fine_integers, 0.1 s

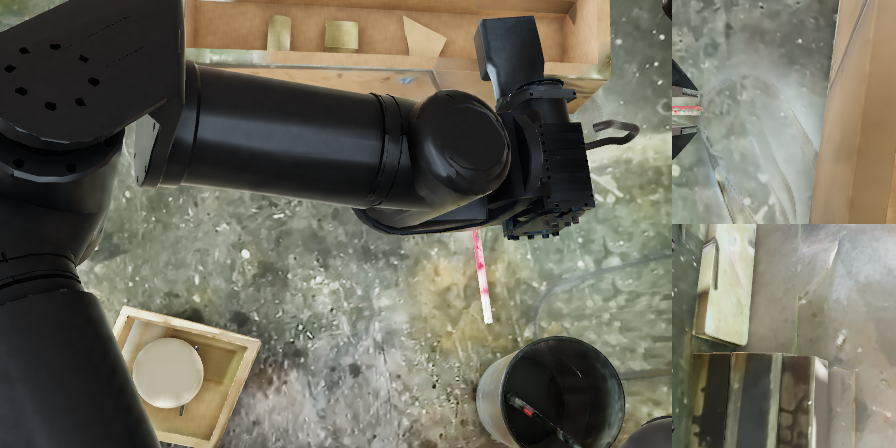R 565 -226 113, 95 16 -28, 16 -99 -2, 107. L 331 -7 34, 1 -1 -100, 8 -100 1, 22. Camera 154 192 842, 20 -7 -98, -1 -100 7
56474,-22578,11262,-24201,-1706,-18156,10660,33084,-679,3395,31331,1319,131,2162

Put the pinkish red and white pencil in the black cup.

56474,-22578,11262,-24201,-1706,-18156,10660,33148,-680,3219,31345,1380,107,2156
